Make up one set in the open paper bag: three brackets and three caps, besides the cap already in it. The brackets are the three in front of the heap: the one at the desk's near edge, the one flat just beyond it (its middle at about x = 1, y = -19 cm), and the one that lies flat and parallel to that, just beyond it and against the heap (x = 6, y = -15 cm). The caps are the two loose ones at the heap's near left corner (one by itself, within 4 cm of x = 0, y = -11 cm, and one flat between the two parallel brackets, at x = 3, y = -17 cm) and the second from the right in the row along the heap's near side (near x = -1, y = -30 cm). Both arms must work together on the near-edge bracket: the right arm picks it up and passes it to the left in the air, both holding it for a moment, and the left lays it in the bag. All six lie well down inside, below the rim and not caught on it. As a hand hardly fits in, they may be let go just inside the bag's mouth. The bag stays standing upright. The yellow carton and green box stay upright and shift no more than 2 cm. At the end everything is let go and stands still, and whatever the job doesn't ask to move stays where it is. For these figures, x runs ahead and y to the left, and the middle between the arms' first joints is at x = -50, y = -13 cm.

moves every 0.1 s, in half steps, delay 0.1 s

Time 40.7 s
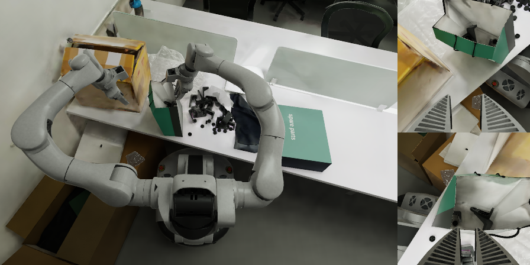C562 R479763440469595505480488597023e563683376 L416749426514596524556512418047e387655327

R572526491499494495500
R544512496
R541518496499496497500
R552532494499494495500
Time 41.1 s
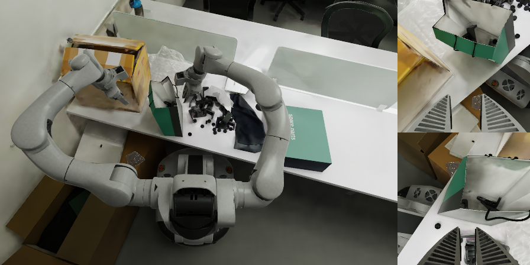C562 R490768439472596503476490596023e572684375 L416749426514596524556512418047e387655327

R563540491497494494500
R537526492
R532532493498496496500
R542548492499494495500
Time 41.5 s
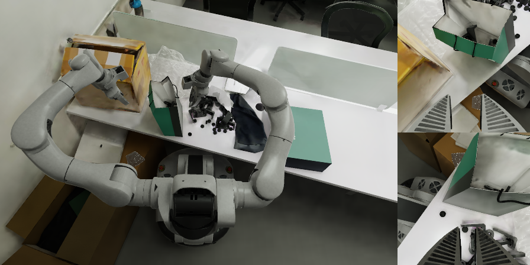C562 R499774438475597501472492596023e577685375 L416749426514596524556512418047e387655327

R550558490499494495500
R528534496
R523538497499496497518e503504499
R527556497499494495518e502512501
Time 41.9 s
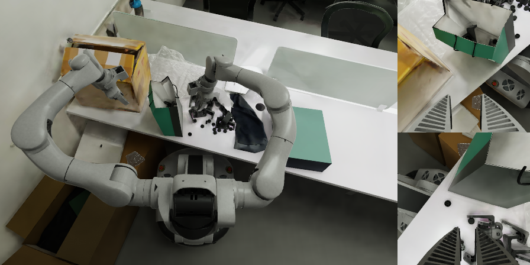C562 R508785436479598499468494595032e580688374 L416749426514596524556512418047e387655327

R528560496499494495509
R515540497
R518544497499498497500
R524558498499496495500
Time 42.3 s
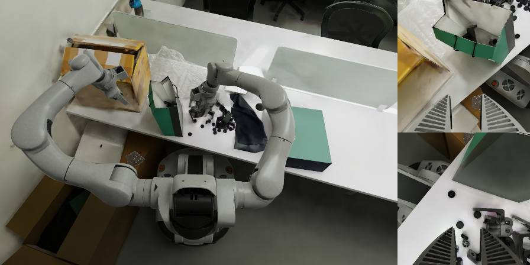C562 R512794435482598497465496594040e580692375 L416749426514596524556512418047e387655327

R527566497499496495500
R513544498499496497500
R513536498499496497500
R514536499
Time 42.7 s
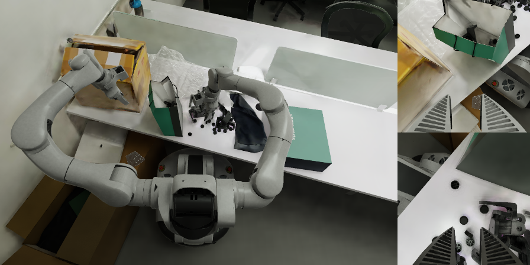C562 R516804435485599496462498592040e580696375 L416749426514596524556512418047e387655327

R513534498499498497500
R512528500
R509522501499498497500
R507518500
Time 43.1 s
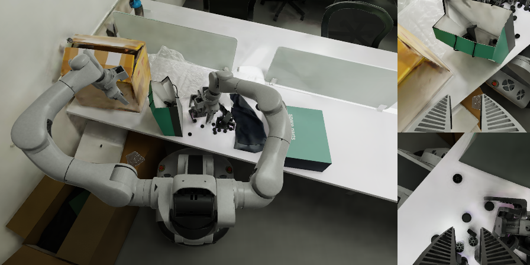C562 R518809435487599495461499592040e580699375 L416749426514596524556512418047e387655327

R505514499
R505514499
R506514501
R506512501500498500500
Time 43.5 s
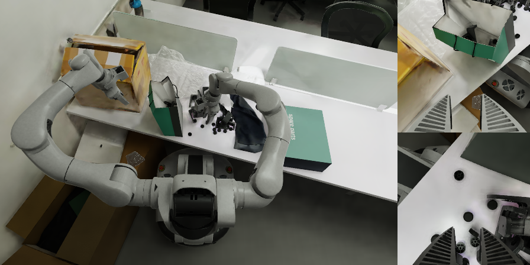C562 R519812434487599494460500592040e580700375 L416749426514596524556512418047e387655327

R505512503
R503508502e492494502
R502504501e494492503
R494494506
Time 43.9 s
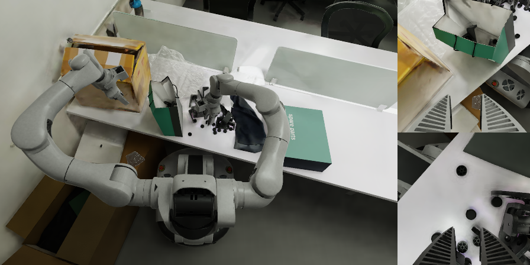C562 R521814434488599494459501591040e579701375 L416749426514596524556512418047e387655327

R494494503
R494496503
R494496503
R496496500
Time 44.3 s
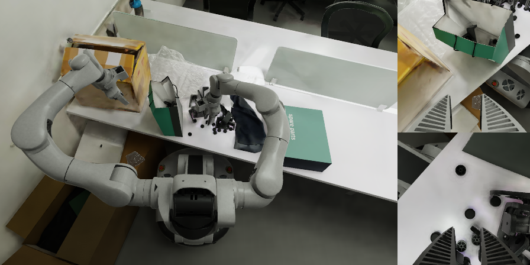C562 R520814434488599494459500591040e579700375 L416749426514596524556512418047e387655327

R497498501
hold
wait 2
R486516496500494500500
R475530495500490500500
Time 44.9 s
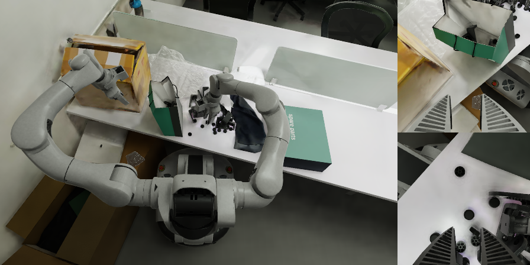C562 R519814434487599494459500591040e578701375 L416749426514596524556512418047e387655327

R481530493499490497500
R489526496499492497500
R490524497501492498500
R493524496500494500500
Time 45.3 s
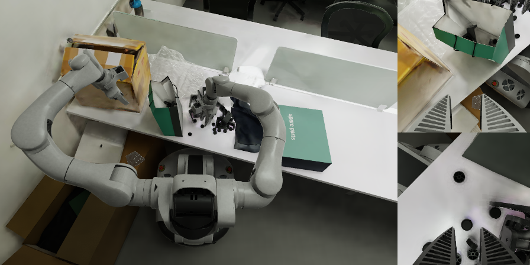C562 R515819433488599493454500589040e575704376 L416749426514596524556512418047e387655327

R497520498
R498518499
R500516500
R502514501
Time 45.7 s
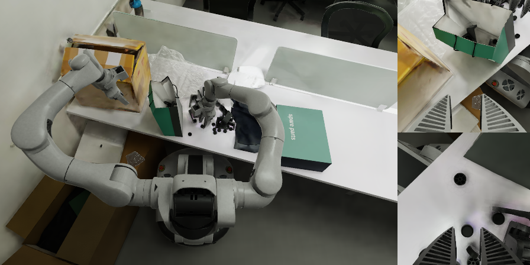C562 R514822433487599493453500588040e574706376 L416749426514596524556512418047e387655327

R502514501
R502514501
R502512501
R504508500501498498460
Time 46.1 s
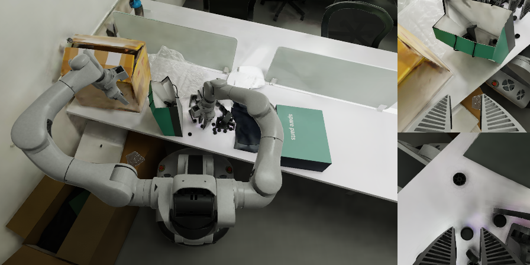C562 R513824432487599493453500588040e573708376 L416749426514596524556512418047e387655327

R504504500501498498460
R504502500501498498481
R504502500501498498481
R506504501501498498481
R505502503
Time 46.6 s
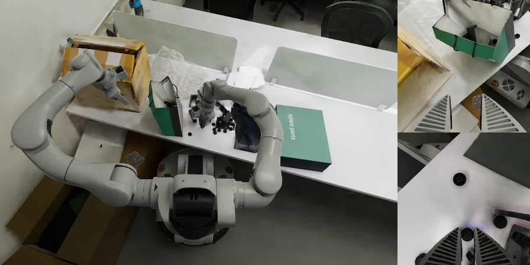C562 R513825432487599493452500588020e573708376 L416749426514596524556512418047e387655327

R503502502
R504502500
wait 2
R507474504
R510446506
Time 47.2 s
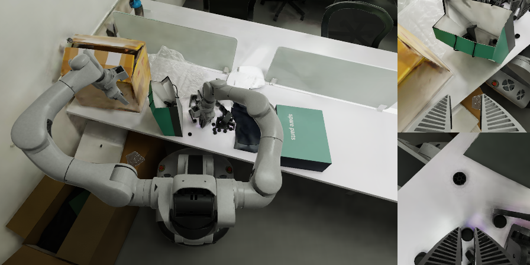C562 R514824433488599493452500588020e574706376 L416749426514596524556512418047e387655327

R505410512502506501490
R495388513502510504490
R478380515506516506490
R466384515505522507490
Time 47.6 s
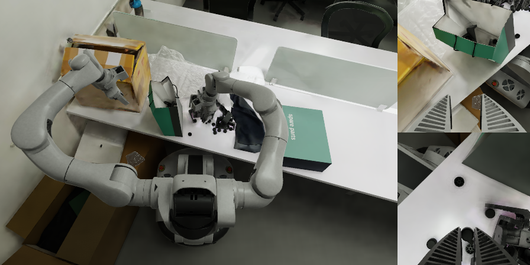C562 R513805434486599496457498590020e577696376 L416749426514596524556512418047e387655327

R454388515507526508490e508450493
R450392515508528510490
R448398509508530510490
R447398511508530510490
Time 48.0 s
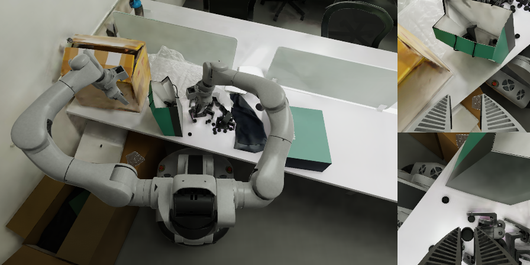C562 R504784437480598504475491596020e577686375 L416749426514596524556512418047e387655327

R440400511508530510490
R435406513508530510490
R421422512508532510490e454490508
R410436515507534511490e440506511
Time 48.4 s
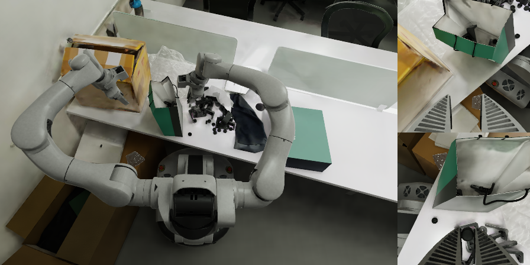C562 R489764441475595517497482598020e571680375 L416749426514596524556512418047e387655327

R419476508504530509490
R427500506503524506490
R426510503503520506490
R428520504501518505490
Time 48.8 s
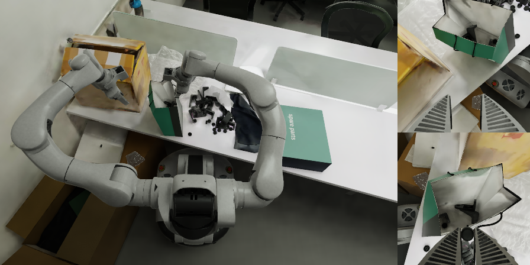C562 R474760445473593527517477596020e558684376 L416749426514596524556512418047e387655327

R431530504501516505490
R430534505501516505490
R443550506500512504490
R456564509498508503490
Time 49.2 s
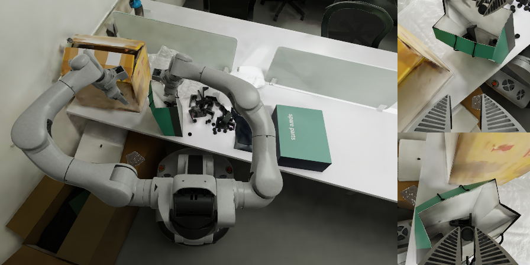C562 R462767449474591533528474593020e546691376 L416749426514596524556512418047e387655327

R463562508498506503490e460530493
R474538505e474512494
R481526505
R486530508
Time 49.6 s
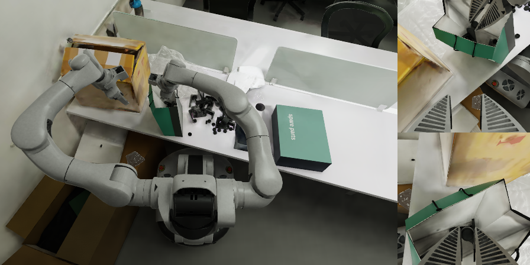C562 R458776451474591533531475592020e540696376 L416749426514596524556512418047e387655327

R490534506
R491528504
R492522502
R492518502
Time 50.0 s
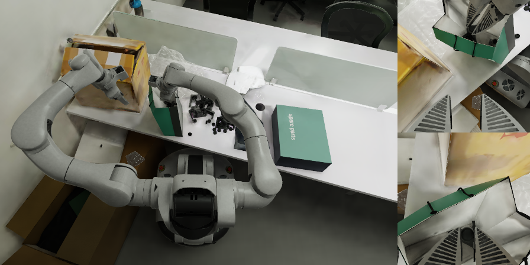C562 R457782453474591533531475592020e538699375 L416749426514596524556512418047e387655327

R494514503
R495512501
R495512501
R496512500
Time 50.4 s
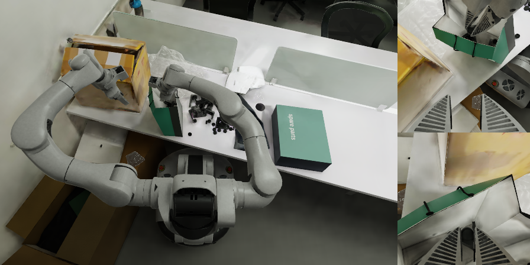C562 R456784454474591533531475592020e537701375 L416749426514596524556512418047e387655327

R495510501
R496506500
R495502497499500502514
R495500497499500502509
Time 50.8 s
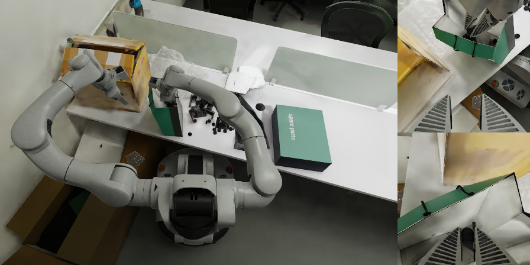C562 R456786455474591533531475592020e536702374 L416749426514596524556512418047e387655327

R495500497499500502508
R495500497
R495500497
R495498497
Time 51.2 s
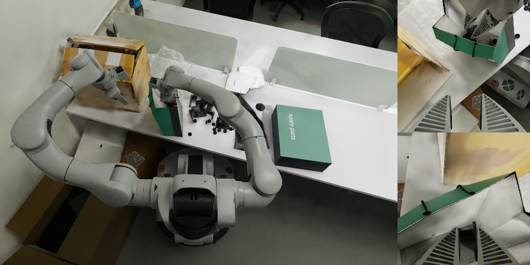C562 R456786454474591533531476592027e537702375 L416749426514596524556512418047e387655327

R497498498
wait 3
R502474489
R505448480
R520420474
R529404470499504497500
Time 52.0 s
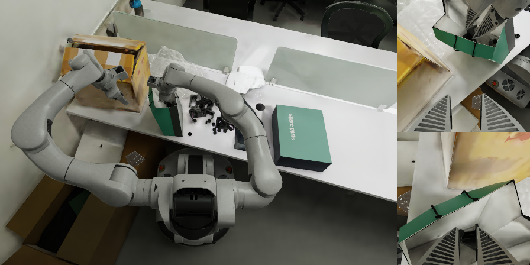C562 R455777450472591532531477592027e540698375 L416749426514596524556512418047e387655327

R550424474499510497500
R566452478497514498500
R573472478495514497500
R577486480495516497500e557480505
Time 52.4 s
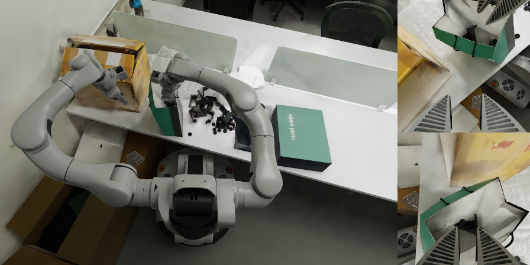C562 R465764444474591532538479590027e549691377 L416749426514596524556512418047e387655327

R580500477492516498500e562484504
R583496488497518498500
R552498494498512499500
R555510488495512497500e543484497
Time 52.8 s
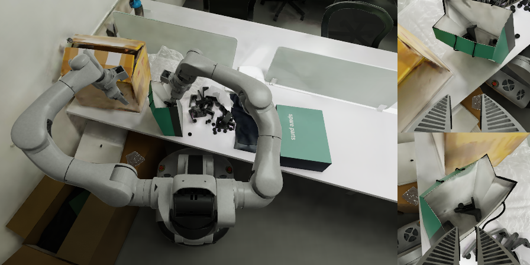C562 R476764441477592532546482587027e558689378 L416749426514596524556512418047e387655327

R567514481492514498500e554474495
R575502490498518499500
R546500497500512500500
R547512495497512501500
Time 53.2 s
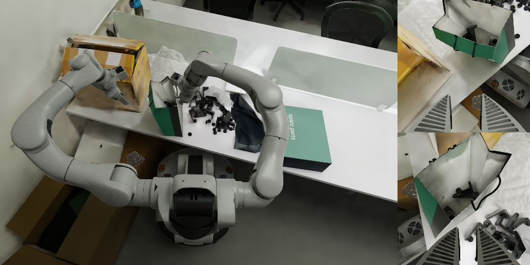C562 R489766437481594530555485582027e569686376 L416749426514596524556512418047e387655327

R559522486494516499500e550472485
R572528484494518499500e557466482
R538502499500510500500
R539512497500512500500
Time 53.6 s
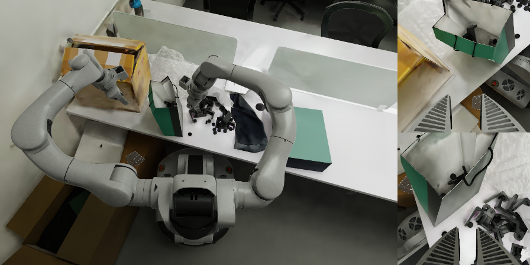C562 R499771433484595527562488577027e578684374 L416749426514596524556512418047e387655327

R551530488496516500500
R565538484493518500500
R539522493497512501500e529492487
R539528493497512501507e526494487
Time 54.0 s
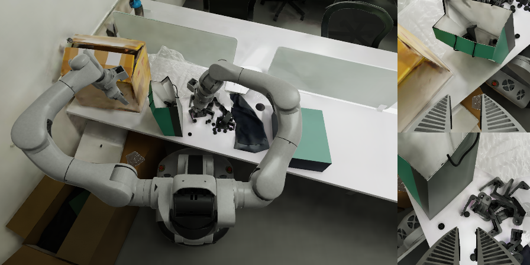C562 R508777431487596526570491571027e585684372 L416749426514596524556512418047e387655327

R544534488496514500507
R557544485494516499500
R534526490496510500500
R535530488496512500500
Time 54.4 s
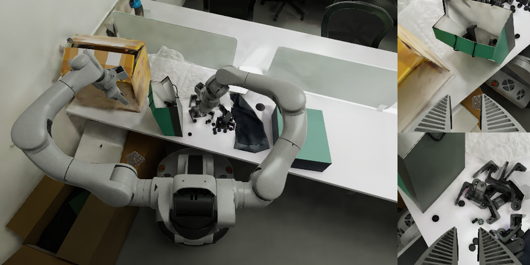C562 R516783428489596524576493565033e590685369 L416749426514596524556512418047e387655327

R548542486496516500500
R557552482494518499500
R535532488496510500500
R535532488496510500500
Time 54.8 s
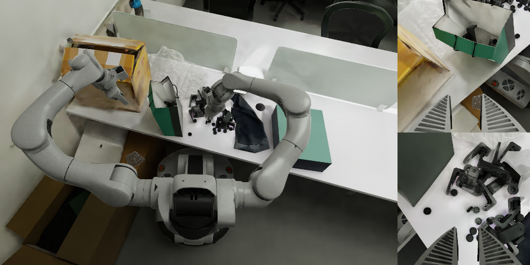C562 R524791426491597522582495557033e596688367 L416749426514596524556512418047e387655327

R548544486495514501500
R558552480493518500500
R537532489496512500500
R535532488496510500500
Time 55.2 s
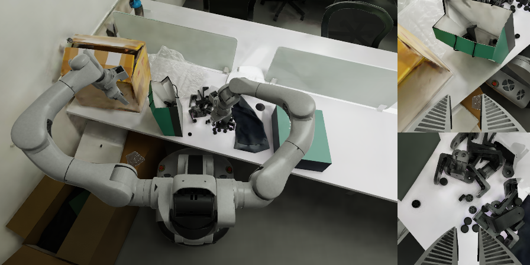C562 R533798423493598519587497549033e601692364 L416749426514596524556512418047e387655327

R547544483494514499500
R557550482494516499500
R537532489496510500500
R531526490496508500500
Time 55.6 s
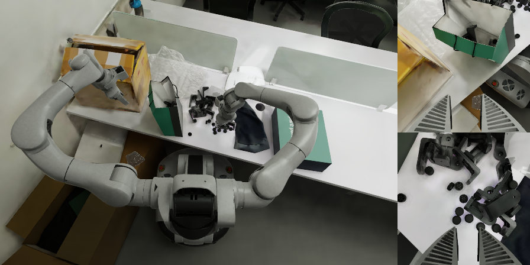C562 R540805420494599516591499542033e605695362 L416749426514596524556512418047e387655327

R530526492498508499500
R530526492498510499500
R526522495498506499500
R522518494498504499500
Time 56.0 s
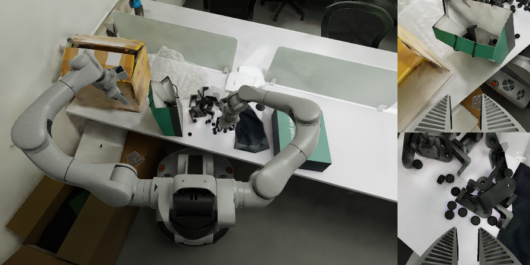C562 R545809419495599515593500536033e607697360 L416749426514596524556512418047e387655327

R518516497498504499500
R517514498
R516512500498504499500
R514512499
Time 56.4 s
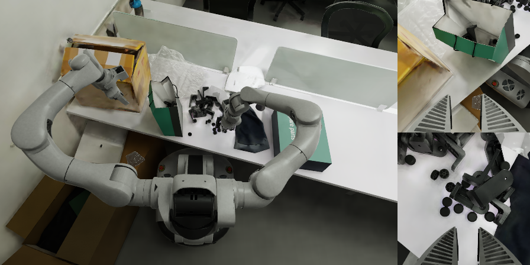C562 R547811418495599514594500534033e608698359 L416749426514596524556512418047e387655327

R514512496
R512512495498504499500
R510508499
R505504499
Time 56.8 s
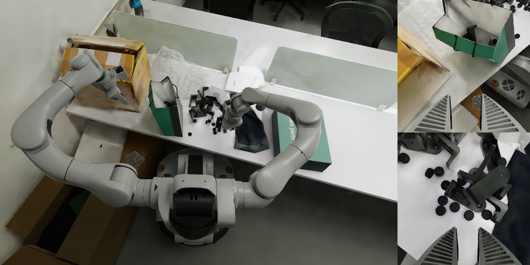C562 R549813418495599513595500532033e609699358 L416749426514596524556512418047e387655327

R505504499
R505504499
R505504499
hold
hold
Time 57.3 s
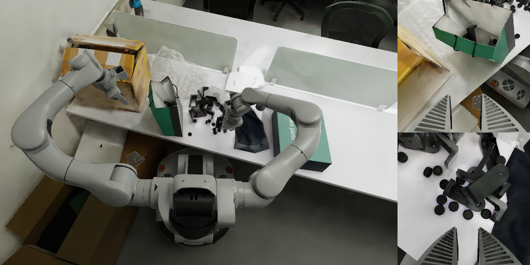C562 R549813418496599513595500532033e608700358 L416749426514596524556512418047e387655327

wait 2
R500522500500508500494
R500540500500514500494
R498532496500510500500
R497528498500506500500
R496530500
